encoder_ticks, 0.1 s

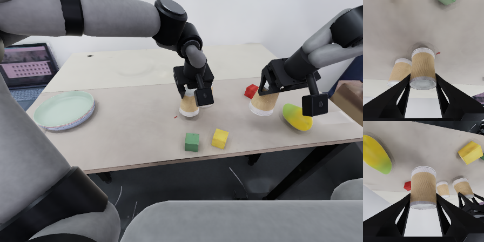R joints 32 113 82 -128 -2 -62 -59, 431 -182 148, 42 11 -90, -25 97 0, 53. L joints 39 158 88 -113 25 -15 -70, 493 33 92, 25 7 -97, -26 97 0, 52. Torso joints 471. Base. Camera 65 61 406, 70 0 -72, 0 -100 0
2411,3335,2985,593,2021,1338,1377,53,2495,3841,3044,758,2337,1882,1246,52,471,0,0,2048

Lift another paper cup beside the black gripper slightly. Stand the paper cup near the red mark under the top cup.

2411,3335,2985,593,2021,1338,1377,51,2505,3856,3044,763,2332,1889,1254,50,471,0,0,2048
